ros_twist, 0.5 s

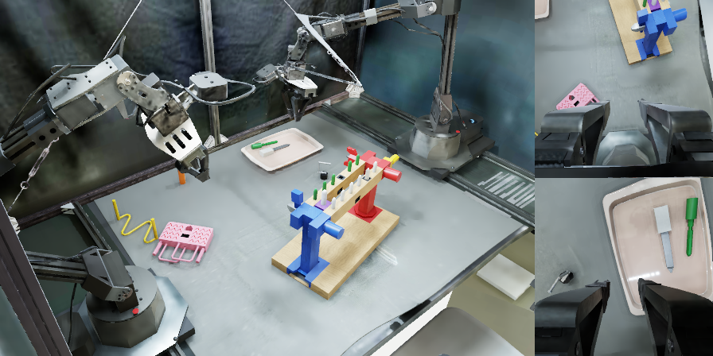R 248 -151 140, -6 18 -98, 96 -25 -11, 24. L -11 295 304, -3 -46 -89, -100 9 -1, 29. Camera -573 586 755, 63 -49 -60, -62 -79 0

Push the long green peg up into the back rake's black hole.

right_twist: {linear: {x: 0.107, y: -0.039, z: -0.054}, angular: {x: 0.40, y: -0.20, z: 0.07}}
right_gripper: {position: 0.024}
left_twist: {linear: {x: 0.000, y: 0.000, z: 0.000}, angular: {x: 0.00, y: 0.00, z: 0.00}}
left_gripper: {position: 0.029}
